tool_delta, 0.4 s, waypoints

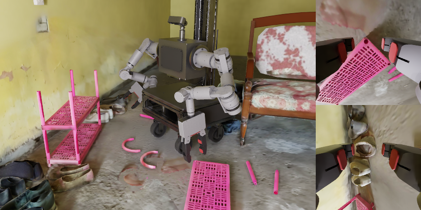R -283 914 2585, -55 67 50, 65 72 -25, 106. L 244 926 1579, 14 99 5, 85 -15 50, 106. Camera 1042, 0 34 94, 100 0 0

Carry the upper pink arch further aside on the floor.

R459482486502520555500 L500500500500500500499
